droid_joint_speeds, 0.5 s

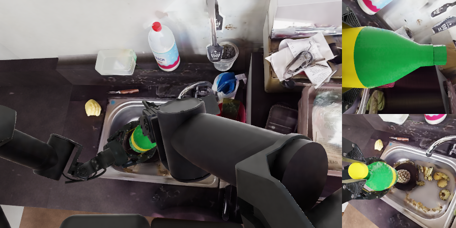R joints 16 -159 -39 -128 93 -13 -23, 366 13 411, 17 43 -89, -89 -31 -32, 29. L joints 59 154 0 -126 55 -41 50, 397 57 249, 60 -69 -40, -80 -48 -37, 84. Camera 146 -199 1115, 34 20 -92, 7 -98 -19

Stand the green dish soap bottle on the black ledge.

[0.11, -0.06, 0.00, 0.00, 0.01, 0.02, 0.12, 0.78, 0.00, 0.00, 0.00, 0.00, 0.00, 0.00, 0.00, 0.40]
